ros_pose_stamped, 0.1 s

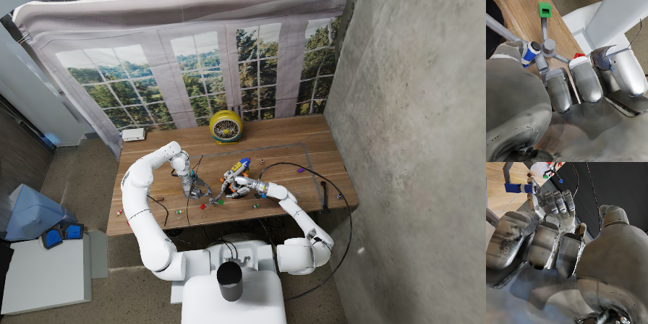R 400 28 232, -48 85 -24, -85 -51 -12, 29, tips -37 -146 238, -35 -184 238, -11 -149 138, 8 -150 135, 27 -154 126. L 463 125 128, -17 -85 -50, -52 51 -69, 13, tips -50 156 230, -49 177 230, -27 152 133, -6 155 129, 17 164 122. Camera -182 -35 1406, 55 -3 -84, -7 -100 -1
right_pose: {position: {x: 0.4002, y: 0.0278, z: 0.2317}, orientation: {x: -0.704, y: 0.353, z: 0.512, w: 0.344}}
right_gripper: {position: 0.0291}
right_thumb: {thumb_x: -0.0374, thumb_y: -0.1458, thumb_z: 0.2380}
right_index: {index_x: -0.0354, index_y: -0.1836, index_z: 0.2383}
right_middle: {middle_x: -0.0111, middle_y: -0.1487, middle_z: 0.1380}
right_ring: {ring_x: 0.0084, ring_y: -0.1497, ring_z: 0.1352}
right_little: {little_x: 0.0275, little_y: -0.1544, little_z: 0.1261}
left_pose: {position: {x: 0.4634, y: 0.1253, z: 0.1282}, orientation: {x: 0.197, y: -0.843, z: 0.455, w: 0.207}}
left_gripper: {position: 0.0134}
left_thumb: {thumb_x: -0.0497, thumb_y: 0.1555, thumb_z: 0.2300}
left_index: {index_x: -0.0490, index_y: 0.1773, index_z: 0.2304}
left_middle: {middle_x: -0.0265, middle_y: 0.1518, middle_z: 0.1332}
left_ring: {ring_x: -0.0057, ring_y: 0.1551, ring_z: 0.1290}
left_little: {little_x: 0.0167, little_y: 0.1637, little_z: 0.1219}

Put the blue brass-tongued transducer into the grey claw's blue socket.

right_pose: {position: {x: 0.4004, y: 0.0277, z: 0.2317}, orientation: {x: -0.704, y: 0.353, z: 0.512, w: 0.344}}
right_gripper: {position: 0.0319}
right_thumb: {thumb_x: -0.0370, thumb_y: -0.1467, thumb_z: 0.2378}
right_ring: {ring_x: 0.0084, ring_y: -0.1497, ring_z: 0.1353}
left_pose: {position: {x: 0.4646, y: 0.1276, z: 0.1270}, orientation: {x: 0.198, y: -0.845, z: 0.452, w: 0.208}}
left_gripper: {position: 0.0000}
left_thumb: {thumb_x: -0.0498, thumb_y: 0.1553, thumb_z: 0.2301}
